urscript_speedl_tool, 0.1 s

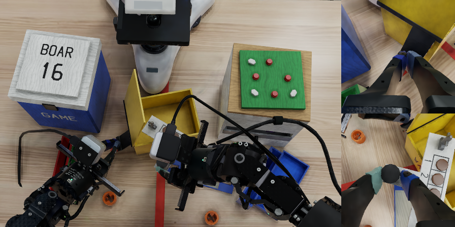R -14 799 177, -63 76 18, 29 1 96, 23. L -114 853 232, 55 42 72, 79 0 -61, 0. Camera 903, 0 94 33, 100 0 0

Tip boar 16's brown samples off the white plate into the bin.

speedl(in_tool([0.012, 0.062, 0.026, -0.05, -0.02, 0.08]), a=5) # right
rq_move(255) # right
speedl(in_tool([0.000, 0.000, 0.000, 0.00, 0.00, 0.00]), a=5) # left
rq_move(255) # left
